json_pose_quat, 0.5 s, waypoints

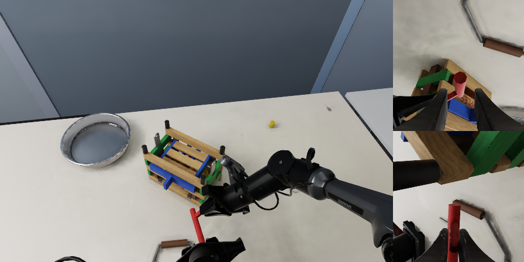R 263 -41 126, 0 74 -67, -4 -67 -74, 8. L 169 -23 151, 57 -4 -82, -21 96 -18, 27. Camera 0 7 746, 65 -7 -76, -10 -99 0
{"right": {"position": [0.263, -0.041, 0.126], "rotation": [0.406, -0.914, 0.016, 0.007], "gripper": 0.008}, "left": {"position": [0.169, -0.023, 0.151], "rotation": [0.292, -0.126, 0.946, -0.058], "gripper": 0.027}}

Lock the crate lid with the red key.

{"right": {"position": [0.263, -0.042, 0.126], "rotation": [0.406, -0.914, 0.015, 0.007], "gripper": 0.000}, "left": {"position": [0.193, -0.024, 0.118], "rotation": [0.294, -0.127, 0.946, -0.055]}}
